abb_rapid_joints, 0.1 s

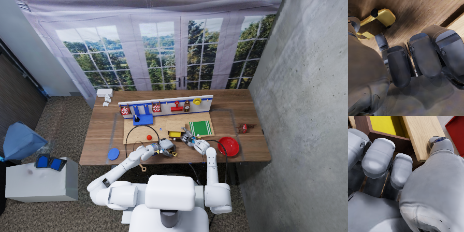R joints -57 -4 -1 -107 80 -50 -49, 569 -72 83, 64 77 0, 3 -2 100, 37, tips -58 -135 244, -55 -180 244, -21 -128 155, -1 -126 152, 16 -134 143. L joints 50 48 39 -114 42 -5 -22, 404 0 16, -10 -19 -98, 91 -42 -1, 26, tips -71 155 216, -71 191 216, -33 154 119, -11 157 116, 4 170 108. Camera -157 -15 1381, 55 0 -83, 1 -100 0
T_ROB_R: MoveAbsJ [-56.6,-3.9,-1.1,-106.6,79.5,-50.4,-48.6], vmax, fine, tool0;
T_ROB_R: g_MoveTo 37.0;
T_ROB_R: Set_thumb [-57.6,-134.5,243.6];
T_ROB_R: Set_index [-54.8,-180.4,244.2];
T_ROB_R: Set_middle [-20.8,-128.2,154.7];
T_ROB_R: Set_ring [-0.7,-126.3,151.7];
T_ROB_R: Set_little [15.8,-133.6,143.1];
T_ROB_L: MoveAbsJ [50.5,48.4,39.4,-113.7,42.4,-5.5,-22.1], vmax, fine, tool0;
T_ROB_L: g_MoveTo 26.1;
T_ROB_L: Set_thumb [-71.1,155.5,215.7];
T_ROB_L: Set_index [-71.2,190.9,215.7];
T_ROB_L: Set_middle [-33.3,154.1,119.0];
T_ROB_L: Set_ring [-11.1,157.0,116.4];
T_ROB_L: Set_little [4.3,169.8,107.6];

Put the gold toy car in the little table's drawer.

T_ROB_R: g_MoveTo 0.0;
T_ROB_R: Set_thumb [-57.9,-133.8,243.7];
T_ROB_R: Set_index [-54.9,-180.5,244.2];
T_ROB_R: Set_ring [-0.7,-126.2,151.8];
T_ROB_L: MoveAbsJ [50.8,49.6,37.6,-117.3,40.9,-4.1,-24.4], vmax, fine, tool0;
T_ROB_L: g_MoveTo 0.0;
T_ROB_L: Set_middle [-33.3,154.1,119.1];
